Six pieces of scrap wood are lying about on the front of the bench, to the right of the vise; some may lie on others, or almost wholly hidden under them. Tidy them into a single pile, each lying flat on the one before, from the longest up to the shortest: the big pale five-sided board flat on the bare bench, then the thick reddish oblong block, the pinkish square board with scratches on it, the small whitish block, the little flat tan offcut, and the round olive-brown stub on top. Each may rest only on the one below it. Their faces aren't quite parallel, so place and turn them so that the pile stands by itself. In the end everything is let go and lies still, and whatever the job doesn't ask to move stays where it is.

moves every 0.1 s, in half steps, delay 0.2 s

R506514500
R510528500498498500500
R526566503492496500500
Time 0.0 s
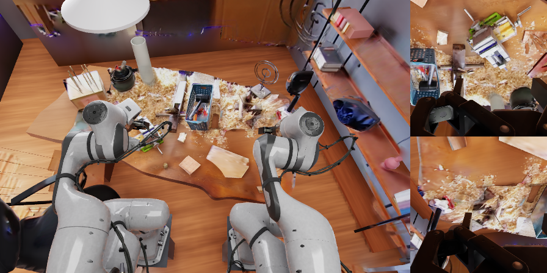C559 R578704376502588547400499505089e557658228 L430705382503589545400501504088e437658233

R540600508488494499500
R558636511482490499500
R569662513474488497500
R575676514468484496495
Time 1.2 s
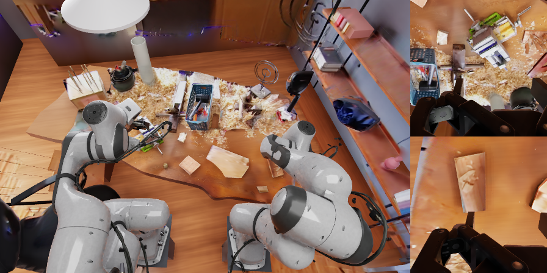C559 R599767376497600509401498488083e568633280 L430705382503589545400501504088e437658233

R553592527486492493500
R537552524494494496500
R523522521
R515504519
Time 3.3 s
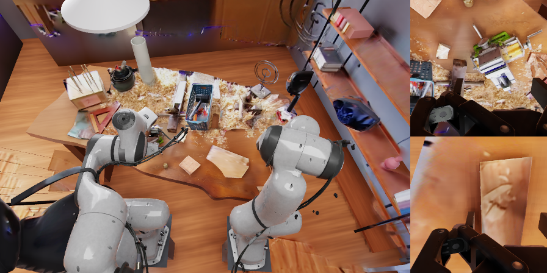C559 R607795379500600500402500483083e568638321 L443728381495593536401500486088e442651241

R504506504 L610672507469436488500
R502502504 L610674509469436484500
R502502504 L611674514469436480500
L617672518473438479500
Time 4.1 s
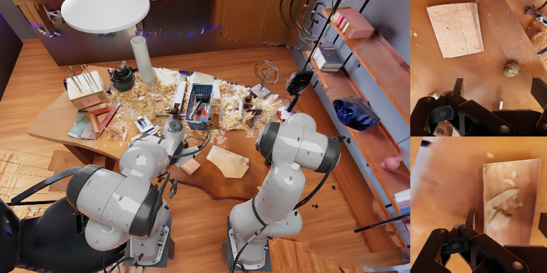C559 R608797379500600500402500483083e569640325 L471776379493600507425499434088e450633293

R498502500500500500460 L577594518491478486500
R500502500500500500460 L551556517495486490500
R500500500500500500460 L529526517498490494500
R500486496500500500460 L517506517502494496500
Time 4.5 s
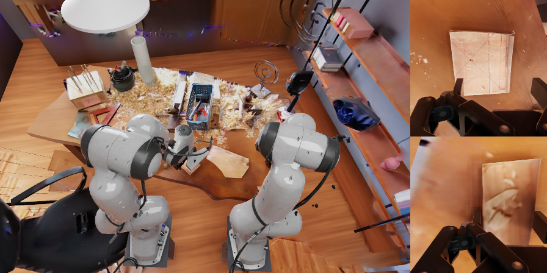C559 R607797379500600500402500482059e569640325 L482793379499600499433498426088e447636319

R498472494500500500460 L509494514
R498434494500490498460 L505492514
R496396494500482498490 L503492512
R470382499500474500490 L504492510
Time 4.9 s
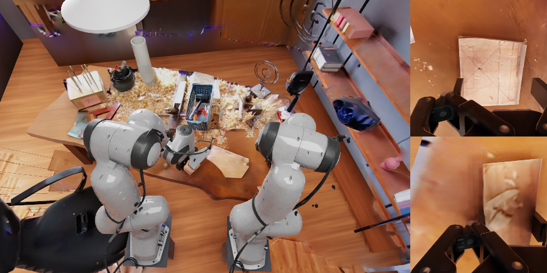C559 R609796379501600500402501480059e569639322 L484795380501600498435499424088e446637325

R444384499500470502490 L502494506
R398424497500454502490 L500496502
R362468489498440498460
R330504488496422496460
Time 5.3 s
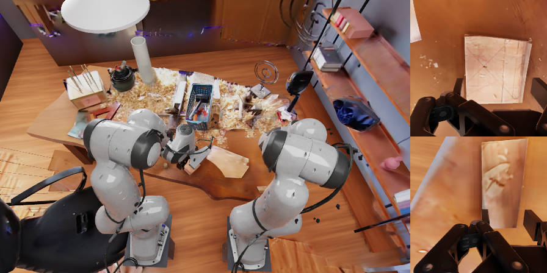C559 R606782383503600500407503464042e568635312 L484794381501600499435500424088e446637325

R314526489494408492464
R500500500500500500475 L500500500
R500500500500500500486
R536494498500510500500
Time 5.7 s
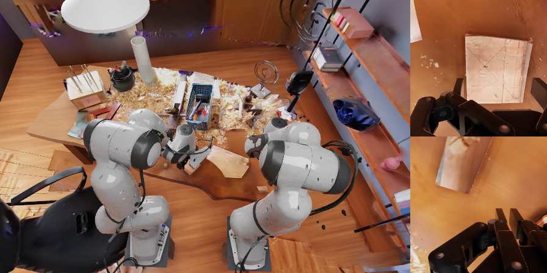C559 R583783384505600499424503435004e566633307 L484794381501600500435500424088e446637325

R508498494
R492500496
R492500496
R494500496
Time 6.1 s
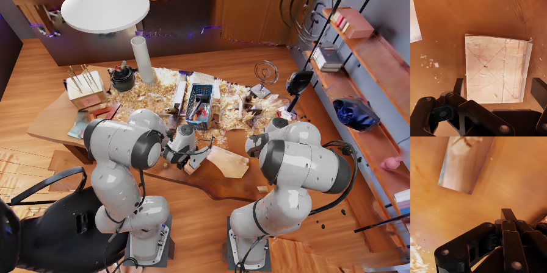C559 R589782384504600500420504440000e566633307 L484794381500600500435500424088e446637325

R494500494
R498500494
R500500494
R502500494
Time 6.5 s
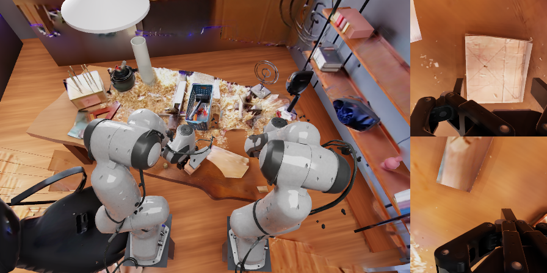C559 R588783384504600500421504439000e566633307 L484794381500600500435500424088e446637325

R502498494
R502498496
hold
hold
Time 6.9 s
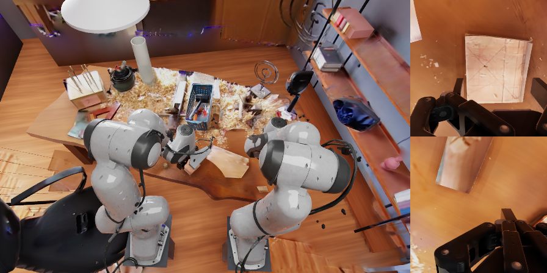C559 R588783383505600499422503438000e566633307 L484794381500600500435500424088e446637325

hold
hold
hold
hold
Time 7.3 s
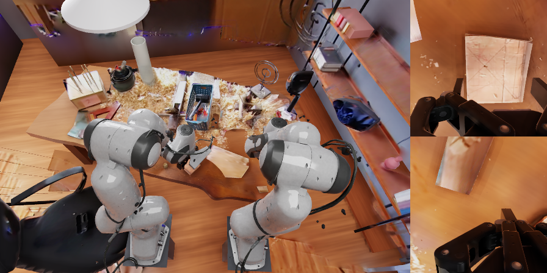C559 R588783383505600499421503439000e566633307 L484794381500600500435500424088e446637325

hold
R510498496502504500534
R520500493502506502534
R553502481502522504540
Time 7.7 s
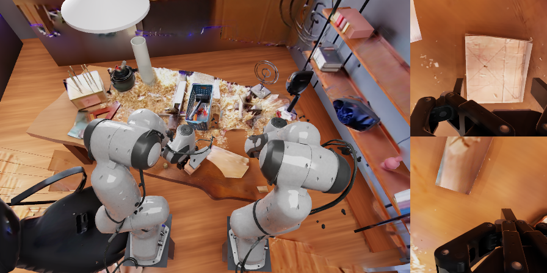C559 R588783383505600499421503439004e566633307 L484794381500600500435500424088e446637325

R581504472502538506540
R602506465502552508540
R610508461502558508540
R590508470502544506539
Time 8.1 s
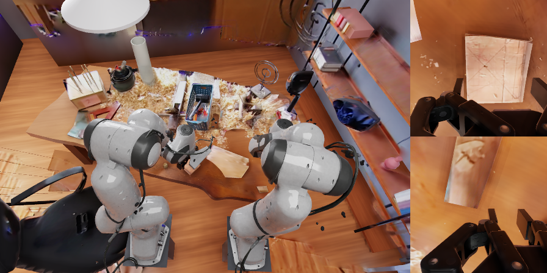C559 R598783380503600499413502451043e568633306 L484794381500600500435500424088e446637325

R569510481500532504529
R540510496500516502519
R522510503500508502509
R512510507
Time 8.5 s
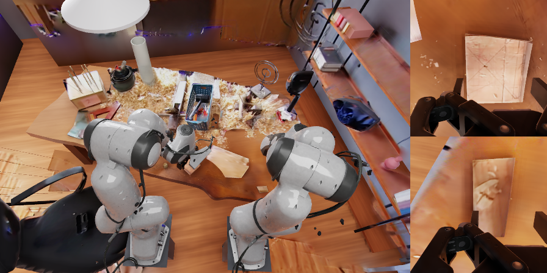C559 R609783375501600500405500469083e570633305 L484794381500600500435500424088e446637325

R510510506
R510510506
R510508506
R510508506
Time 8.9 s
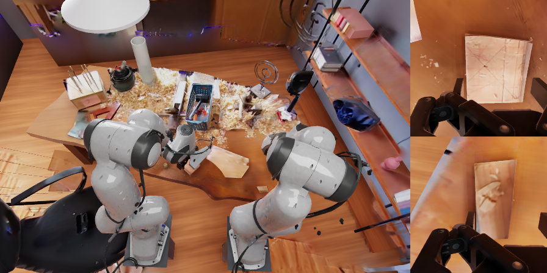C559 R609783375500600500404500471083e570633306 L484794381500600500435500424088e446637325

R508506504
R506504502
hold
hold
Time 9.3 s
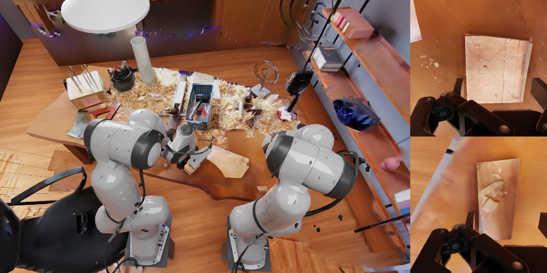C559 R610784376500600499404500470083e570634308 L484794381500600500435500424088e446637325

hold
hold
hold
R502508506
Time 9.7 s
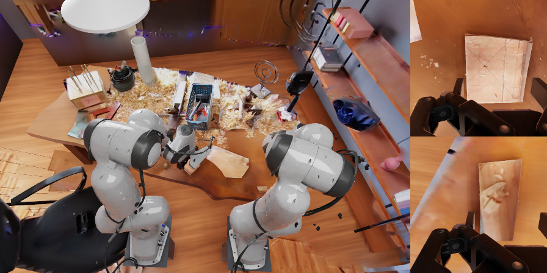C559 R610784376500600499405500470083e570634309 L484794381500600500435500424088e446637325

R507516512
R509542512
R513564511
R510580500
R508586492
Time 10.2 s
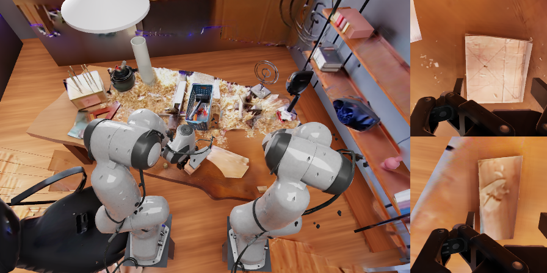C559 R610787377498600501404498471083e570635313 L484794381500600500435500424088e446637325

R508564494
R510540498
R512516503
R510504506
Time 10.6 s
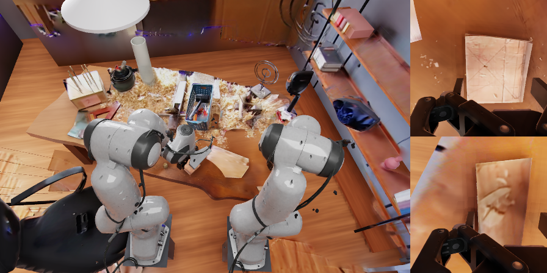C559 R610797376499600499405498470083e570639323 L484794381500600500435500424088e446637325

R508500504
R506500502
R504500502
hold
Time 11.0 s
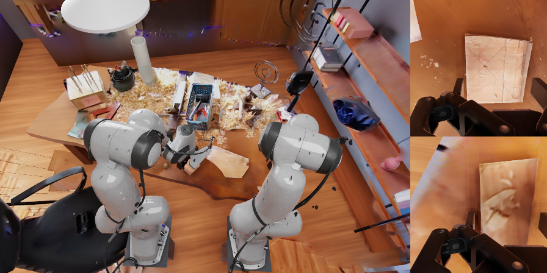C559 R611797376499600499405499470083e570640325 L484794381500600500435500424088e446637325

hold
hold
R500502498502500500460
R500502498502500500460
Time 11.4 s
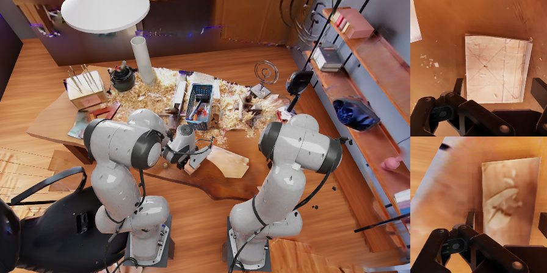C559 R611797377500600500405500470083e570640325 L484794381500600500435500424088e446637325

R500502496500500500460
R498500496500500500460
R498500496500500500460
R498500496500500500460
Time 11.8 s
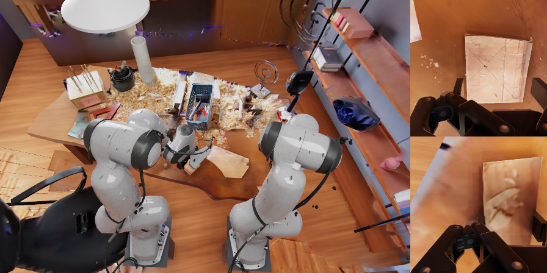C559 R611798377500600500405500470059e570640325 L484794381500600500435500424088e446637325

R496486494500500500460
R494470492
R494430492500490498490
R492390494500482498490
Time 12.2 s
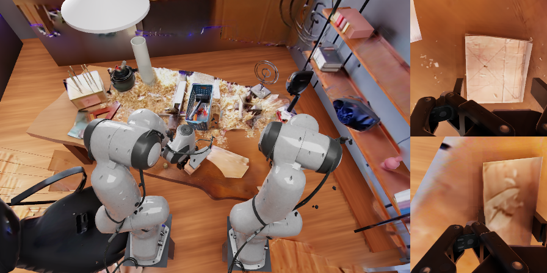C559 R612798376500600500405500470059e570639323 L484794381500600500435500424088e446637325

R464380502500474502490
R438386505500470504490
R391428509500454502490
R357468509498440498490
